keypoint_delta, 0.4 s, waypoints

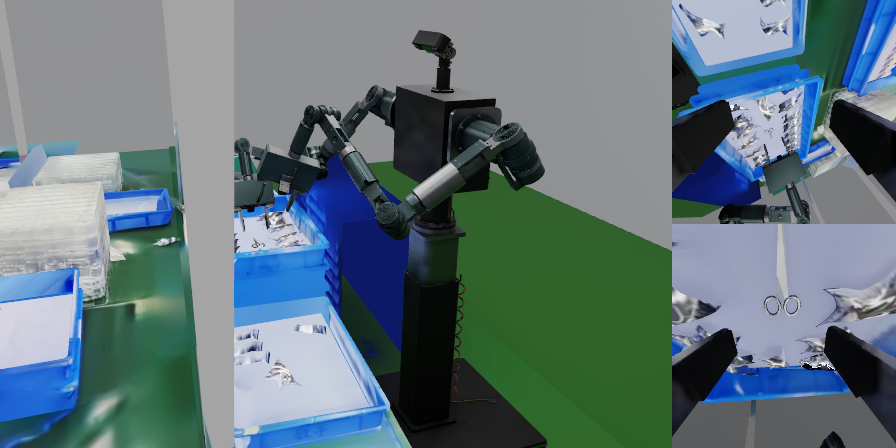R -269 738 1998, 17 88 -44, 94 -2 33, 75. L -173 551 1689, -40 90 19, -91 -36 -20, 80. Camera 949, 0 34 94, 100 0 0

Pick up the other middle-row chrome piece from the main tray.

R549497313486520544481523578 L500500500496498499504502501
